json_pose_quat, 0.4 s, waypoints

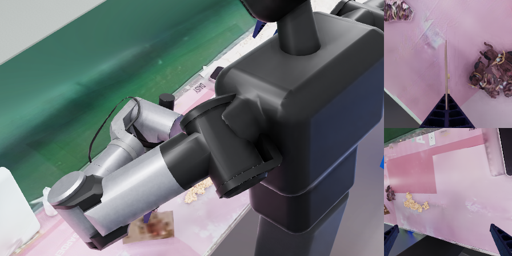R 333 -342 252, 20 57 -80, 0 -81 -58, 103. L 205 235 88, -4 26 -96, 77 -61 -20, 1. Camera -409 705 1162, 49 -51 -71, -72 -70 0
{"right": {"position": [0.333, -0.342, 0.252], "rotation": [0.303, -0.948, 0.031, -0.094], "gripper": 0.103}, "left": {"position": [0.205, 0.235, 0.088], "rotation": [0.128, -0.896, -0.423, -0.035], "gripper": 0.001}}

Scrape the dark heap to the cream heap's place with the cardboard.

{"right": {"rotation": [0.304, -0.948, 0.031, -0.093]}, "left": {"position": [0.204, 0.237, 0.076], "rotation": [0.137, -0.894, -0.426, -0.032], "gripper": 0.000}}
